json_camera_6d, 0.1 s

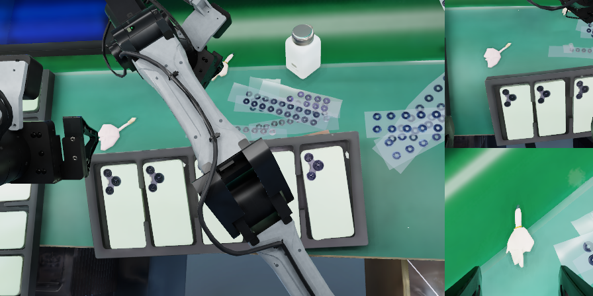R -29 -166 772, 42 -16 89, 76 60 -25, 55. L -210 -12 513, 16 -20 97, 99 -1 -17, 98. Camera 770, -15 -27 -95
{"right": {"position": [-0.029, -0.166, 0.772], "rotation": [0.495, -0.785, -0.373, 0.761, 0.598, -0.252], "gripper": 0.055}, "left": {"position": [-0.210, -0.012, 0.513], "rotation": [-0.041, -0.979, -0.199, 0.986, -0.007, -0.166], "gripper": 0.098}}

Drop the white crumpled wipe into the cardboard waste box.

{"right": {"position": [-0.028, -0.165, 0.771], "rotation": [0.493, -0.788, -0.369, 0.762, 0.596, -0.255], "gripper": 0.054}, "left": {"position": [-0.210, -0.012, 0.513], "rotation": [-0.041, -0.979, -0.199, 0.986, -0.008, -0.166], "gripper": 0.098}}
